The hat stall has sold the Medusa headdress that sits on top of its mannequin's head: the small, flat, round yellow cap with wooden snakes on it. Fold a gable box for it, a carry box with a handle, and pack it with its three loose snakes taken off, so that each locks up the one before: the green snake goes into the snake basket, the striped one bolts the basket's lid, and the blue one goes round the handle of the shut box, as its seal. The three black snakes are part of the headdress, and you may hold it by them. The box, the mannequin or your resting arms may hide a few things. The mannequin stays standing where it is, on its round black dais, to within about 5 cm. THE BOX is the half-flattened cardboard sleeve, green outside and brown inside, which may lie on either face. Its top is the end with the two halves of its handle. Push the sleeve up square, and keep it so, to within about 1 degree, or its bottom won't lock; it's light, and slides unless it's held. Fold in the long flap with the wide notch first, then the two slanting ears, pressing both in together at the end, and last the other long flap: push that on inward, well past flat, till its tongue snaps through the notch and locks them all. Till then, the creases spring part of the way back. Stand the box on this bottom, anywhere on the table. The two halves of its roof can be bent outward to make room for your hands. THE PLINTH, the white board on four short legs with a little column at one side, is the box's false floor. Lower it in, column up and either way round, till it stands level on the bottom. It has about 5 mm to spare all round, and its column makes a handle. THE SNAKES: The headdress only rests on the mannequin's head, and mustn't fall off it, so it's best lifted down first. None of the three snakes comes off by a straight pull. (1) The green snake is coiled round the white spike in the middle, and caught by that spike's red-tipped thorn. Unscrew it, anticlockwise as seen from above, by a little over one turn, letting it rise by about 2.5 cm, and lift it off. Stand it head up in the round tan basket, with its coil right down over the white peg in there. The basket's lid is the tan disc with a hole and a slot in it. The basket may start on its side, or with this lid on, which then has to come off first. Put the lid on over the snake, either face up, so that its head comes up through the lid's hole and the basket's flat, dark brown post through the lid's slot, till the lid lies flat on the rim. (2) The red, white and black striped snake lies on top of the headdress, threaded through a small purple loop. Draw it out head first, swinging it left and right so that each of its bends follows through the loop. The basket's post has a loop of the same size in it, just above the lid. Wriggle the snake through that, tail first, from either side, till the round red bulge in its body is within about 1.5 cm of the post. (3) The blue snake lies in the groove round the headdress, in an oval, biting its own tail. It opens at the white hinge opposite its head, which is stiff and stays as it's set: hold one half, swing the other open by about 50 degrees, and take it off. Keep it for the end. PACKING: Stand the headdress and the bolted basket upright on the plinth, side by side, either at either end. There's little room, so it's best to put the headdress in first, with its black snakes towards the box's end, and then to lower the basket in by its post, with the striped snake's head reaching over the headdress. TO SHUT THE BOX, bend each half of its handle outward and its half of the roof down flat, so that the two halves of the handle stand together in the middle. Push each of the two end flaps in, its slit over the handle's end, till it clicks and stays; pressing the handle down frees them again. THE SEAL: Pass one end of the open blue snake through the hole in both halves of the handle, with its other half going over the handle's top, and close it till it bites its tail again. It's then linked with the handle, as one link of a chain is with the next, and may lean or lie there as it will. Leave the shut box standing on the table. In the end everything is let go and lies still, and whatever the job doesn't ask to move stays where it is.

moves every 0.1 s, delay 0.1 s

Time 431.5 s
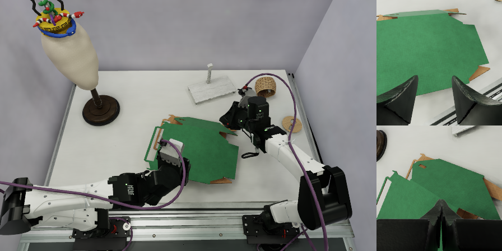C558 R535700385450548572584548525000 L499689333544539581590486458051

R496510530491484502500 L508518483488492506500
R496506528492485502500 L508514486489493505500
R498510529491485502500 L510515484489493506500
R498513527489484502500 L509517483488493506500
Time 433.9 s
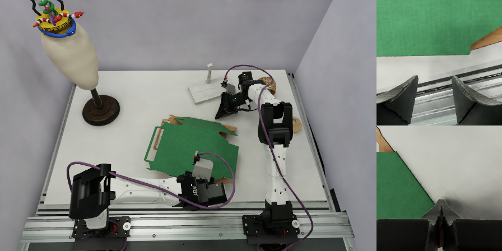C558 R536737410428569510568568528000 L510724318513582556597500476051

R499492500500498503500 L502500503
R499492500500498503500 L501500503
R499492501501498503500 L501500503
R499492501501498503500 L501500503
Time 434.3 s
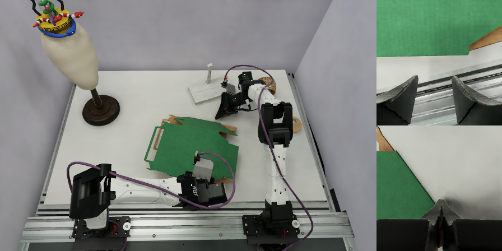C558 R536737410428569509568568528000 L510724318514582556597500476051

R499492501501499503500 L501500503
R499492501501499504500 L501500503
R499492501501499504500 L501500503
R499492501501499503500 L501500503
R499492501500499503500 L501499502
R499492501500499503500 L502498501
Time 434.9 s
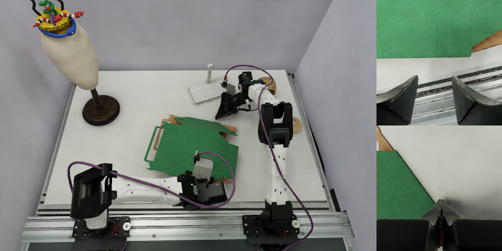C558 R536737410428569509568568529000 L510724318513582556597500477051

R499492501501499504500 L502497500
R499492501501499504500 L502497500
R499492501501499503500 L502497500
R499492501500499503500 L502497500
R499492501501499504500 L502498500
R499492501501499504500 L502497500
R499492501501499503500 L502498500
R499492501501499503500 L502498500
R499492501501499503500 L502498500
R499492501501499504500 L502498500
R499492501500499504500 L502498500
R499493501500499503500 L502498500
R499493501501499503500
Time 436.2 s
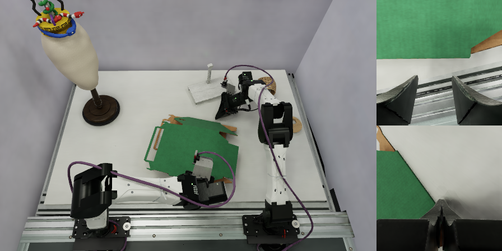C558 R536737410427568509567568529000 L510724318513582556597500477051

R500493502501499503500
R500493502501499503500
R500493502501499503500
R497495494 L504500508500499501500
R495497487 L509499516500497501500
